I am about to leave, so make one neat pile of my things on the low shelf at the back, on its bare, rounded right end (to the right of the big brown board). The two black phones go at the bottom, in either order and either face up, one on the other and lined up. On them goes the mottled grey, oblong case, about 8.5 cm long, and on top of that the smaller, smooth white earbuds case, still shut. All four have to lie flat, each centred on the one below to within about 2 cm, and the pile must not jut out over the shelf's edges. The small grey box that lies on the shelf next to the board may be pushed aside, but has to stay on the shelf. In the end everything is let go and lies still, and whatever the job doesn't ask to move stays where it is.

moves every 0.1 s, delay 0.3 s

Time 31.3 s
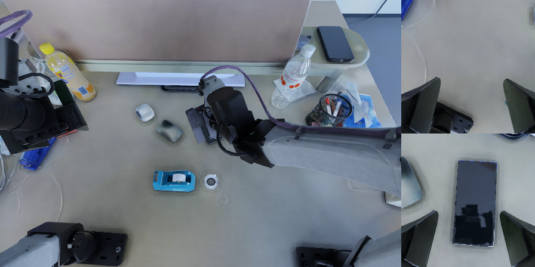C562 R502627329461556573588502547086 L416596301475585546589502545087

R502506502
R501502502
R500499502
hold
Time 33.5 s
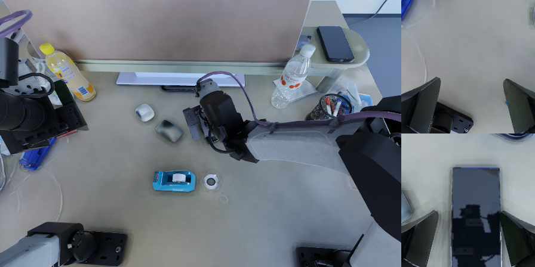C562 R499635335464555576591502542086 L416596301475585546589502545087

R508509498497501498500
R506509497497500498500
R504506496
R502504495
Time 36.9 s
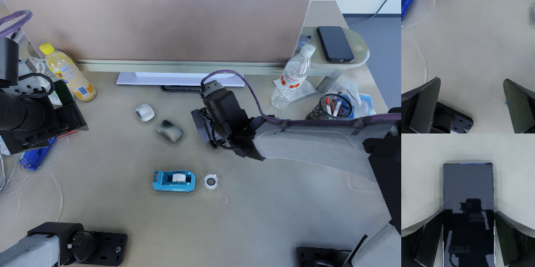C562 R505636330470565570591499541072 L416596301475585546589502545087

R491476512507500506490
R494488507505500504490
R496495505503500502490
R497498504
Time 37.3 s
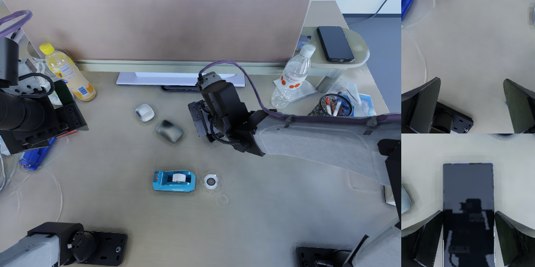C562 R502628333467560573591501541072 L416596301475585546589502545087

R498499503
R499500502
R500501501
R500502501
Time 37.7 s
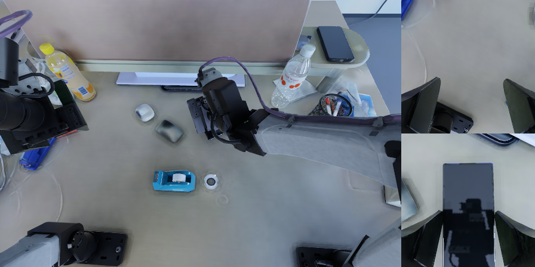C562 R501626334466557574591502541072 L416596301475585546589502545087

R500503500
R500503500
R501503500
R501503500
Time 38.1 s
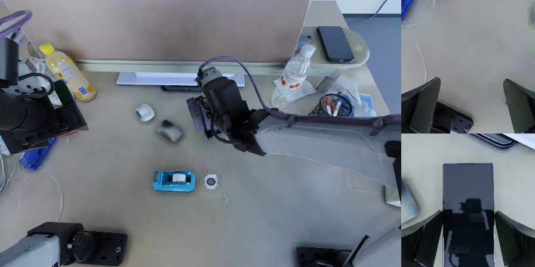C562 R501626335465556575591502541072 L416596301475585546589502545087

R501503500
R501503500
R511493499499502500490
R521482498499503500490
R536464495499504500490
R548447492499506500490
R555440487499506499490
R556447482496505497490
R555458479493504496490
R554462479491504495490
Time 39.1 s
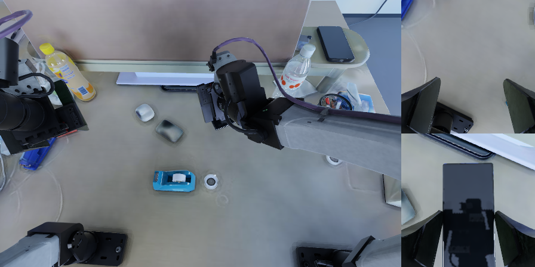C562 R512608338469551580594504534072 L416596301475585546589502545087

R555459481492504496490
R556456482493503497490
R560460483494504498490
R563466484493503498490
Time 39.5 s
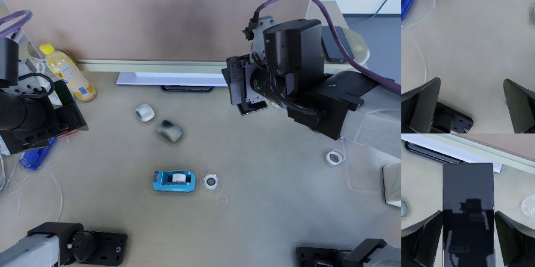C562 R529591336476552582596503527072 L416596301475585546589502545087

R556481485493502498490
R548491487493501498490
R539497488493499499490
R527498489493498499490
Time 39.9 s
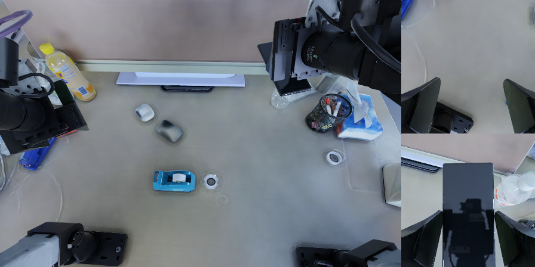C562 R550575337484551584598502517072 L416596301475585546589502545087

R527496494495499500490
R529498499497499501490
R534502502496500501490
R528506502496500501490
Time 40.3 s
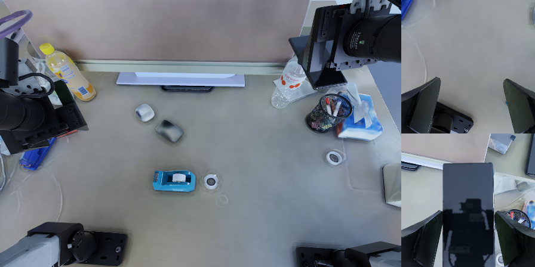C562 R563573337488554583599501514072 L416596301475585546589502545087

R524509508495499501490
R523514513495499501490
R527516519495500502490
R524515514495500502490
